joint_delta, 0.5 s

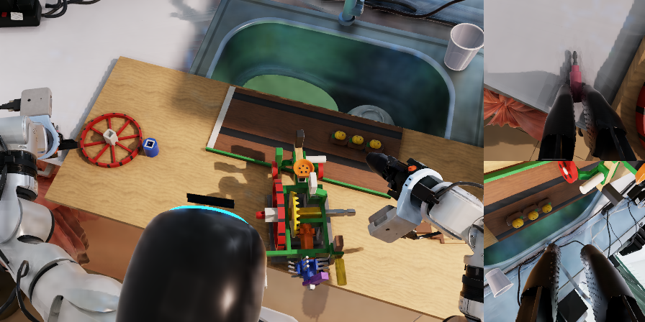R joints -21 -62 -12 0 -50 -64 33, 319 -192 150, 66 49 -56, -7 79 61, 21. L joints -51 63 -24 48 -59 63 -3, 344 371 12, 47 14 -87, 29 -96 0, 9. Camera -90 -50 860, 47 8 -88, 16 -99 0

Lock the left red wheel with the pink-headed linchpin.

R500500500500500500500499 L502499499494501499504515
